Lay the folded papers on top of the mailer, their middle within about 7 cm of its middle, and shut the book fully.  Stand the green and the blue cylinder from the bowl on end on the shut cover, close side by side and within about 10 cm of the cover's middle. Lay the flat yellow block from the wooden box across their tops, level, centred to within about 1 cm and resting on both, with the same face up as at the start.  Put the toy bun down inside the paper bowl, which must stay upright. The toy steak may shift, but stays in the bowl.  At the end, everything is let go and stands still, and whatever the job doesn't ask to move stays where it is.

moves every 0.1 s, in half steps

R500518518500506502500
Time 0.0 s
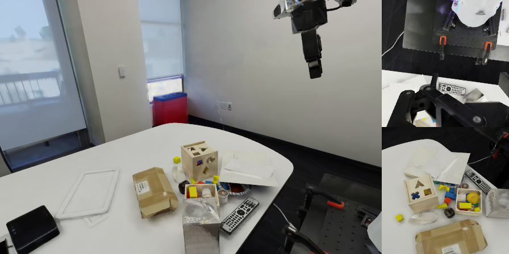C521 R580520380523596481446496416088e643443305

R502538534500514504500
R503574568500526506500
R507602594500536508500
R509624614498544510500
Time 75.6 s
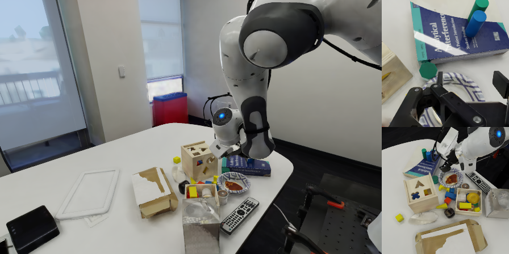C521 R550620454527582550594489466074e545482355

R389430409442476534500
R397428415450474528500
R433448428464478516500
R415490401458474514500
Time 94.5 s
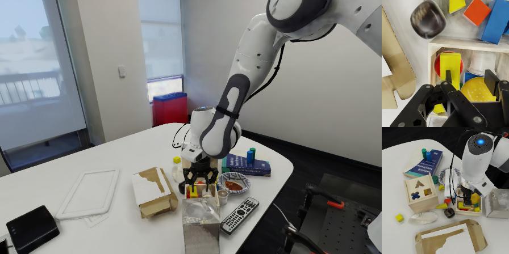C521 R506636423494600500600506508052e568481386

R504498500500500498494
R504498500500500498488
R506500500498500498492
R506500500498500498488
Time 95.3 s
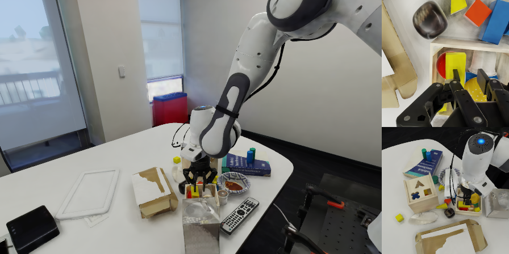C521 R505635423494600500600506508032e568481386

R508504498
R506504498
R504504498
R504504496
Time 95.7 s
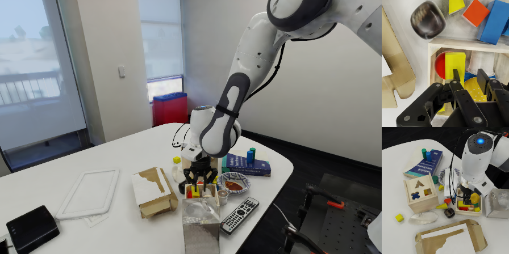C521 R506635423495600500600505508032e569480386

R502504496
R502504496
R504504496
R504490494
R504476494
R492476494500502496512
R476474494500502494512
R458474496502502494510
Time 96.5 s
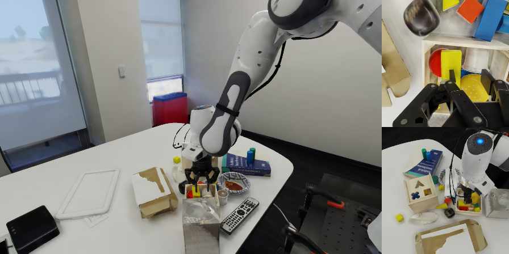C521 R508635422498600498600502508043e569480386

R446476502504502494500
R448478504
R458482508
R468486510504506502500
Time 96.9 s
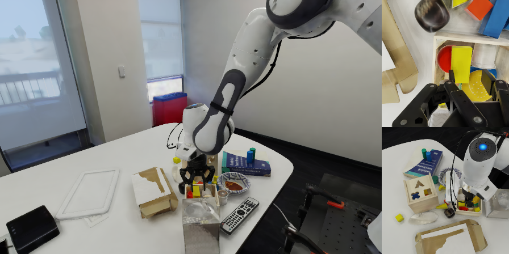C521 R504633421501600498600499510044e567480384

R476490512504506502500
R478490512504506502500
R480492510
R484494506
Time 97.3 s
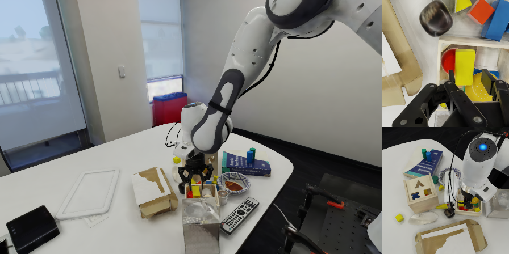C521 R502632422501600499600500508044e566480384

R490498502
hold
hold
hold
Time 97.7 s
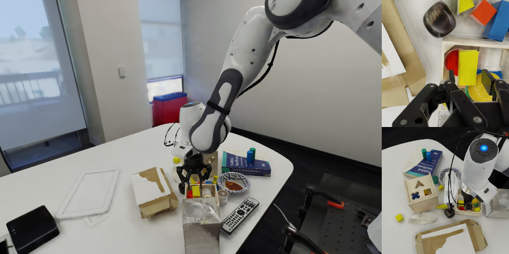C521 R501632422501600500600500507044e565480383

hold
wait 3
R500510498
R500516498
R500524500
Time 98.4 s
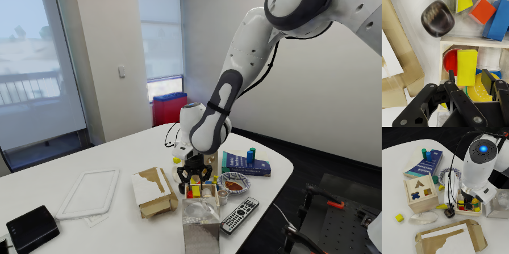C521 R502633422501600499600499507044e565480383

R498528502
R496530506
R494530506
R492522508
